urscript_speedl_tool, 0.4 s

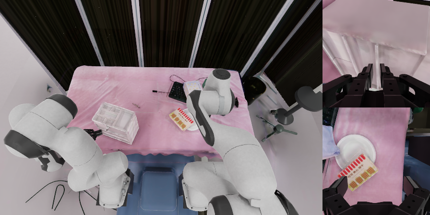R 251 850 434, 1 100 -1, -3 -1 -100, 85. L -356 1010 366, 83 27 48, 11 -94 33, 13. Camera 1159, 2 88 48, 100 -2 0

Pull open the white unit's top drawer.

speedl(in_tool([0.000, 0.000, 0.000, 0.00, 0.00, 0.00]), a=5) # right
rq_move(0) # right
speedl(in_tool([0.016, 0.005, 0.023, 0.00, 0.00, 0.00]), a=5) # left
rq_move(217) # left
